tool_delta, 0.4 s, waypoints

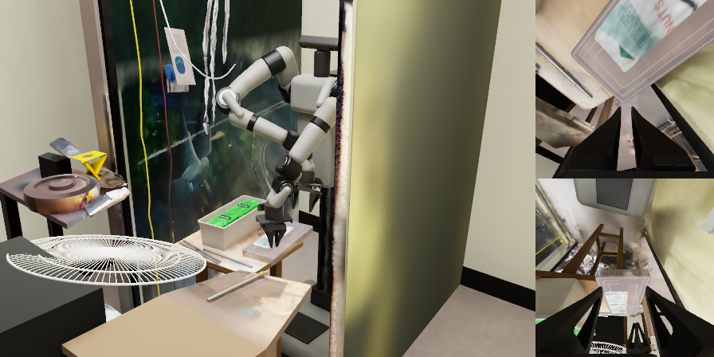R 123 780 1833, -14 96 -26, 86 -1 -50, 65. L 19 787 1560, 0 100 0, 95 0 32, 15. Camera 853, 0 34 94, 100 0 0

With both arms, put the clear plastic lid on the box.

R502498501500500500501 L499500499500500500499
